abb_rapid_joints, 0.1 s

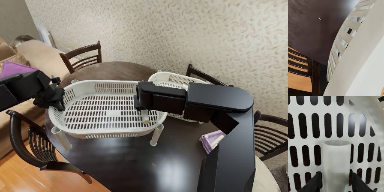R joints -104 30 109 -97 -110 -66 67, 497 -189 256, 15 -15 -98, -5 -99 14, 37. L joints 96 -40 -94 87 116 44 -74, 509 187 269, 0 -26 -96, -3 -96 26, 11. Camera 103 -52 776, 67 -20 -71, -15 -98 14
T_ROB_R: MoveAbsJ [-103.5,30.3,109.0,-97.0,-110.1,-66.2,66.8], vmax, fine, tool0;
T_ROB_R: g_MoveTo 36.8;
T_ROB_L: MoveAbsJ [95.6,-39.7,-94.5,87.3,116.2,43.7,-73.7], vmax, fine, tool0;
T_ROB_L: g_MoveTo 10.6;

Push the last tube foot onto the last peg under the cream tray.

T_ROB_R: MoveAbsJ [-103.5,30.3,109.0,-97.0,-110.1,-66.4,66.8], vmax, fine, tool0;
T_ROB_R: g_MoveTo 0.0;
T_ROB_L: g_MoveTo 0.0;
